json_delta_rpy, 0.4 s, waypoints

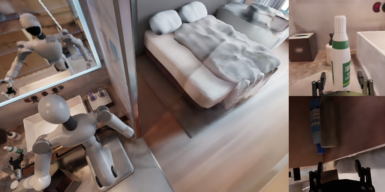R 142 -207 61, 67 56 -48, -12 -56 -82, 70. L 223 626 369, 100 -1 0, -1 -100 0, 70. Camera -590 -248 1730, 47 -29 -84, -52 -85 0

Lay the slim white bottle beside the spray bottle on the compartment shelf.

{"right": {"grip": 1.00}, "left": {"position": {"x": 33.2, "y": -1.1, "z": 0.6}, "rotation": {"roll": 0.5, "pitch": -0.3, "yaw": -0.3}, "grip": 1.00}}
